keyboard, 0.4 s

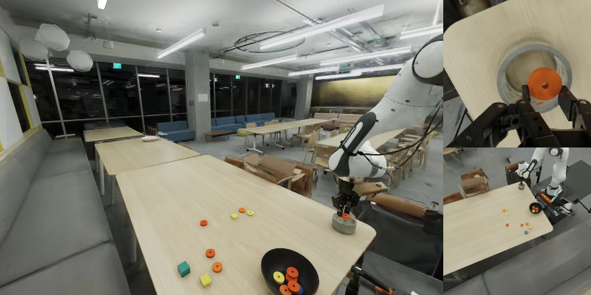R 550 508 711, 0 100 -1, -97 0 -25, 34. Camera 587, 0 26 97, 100 1 0

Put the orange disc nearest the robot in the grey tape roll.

> d9 f2 e1 x34
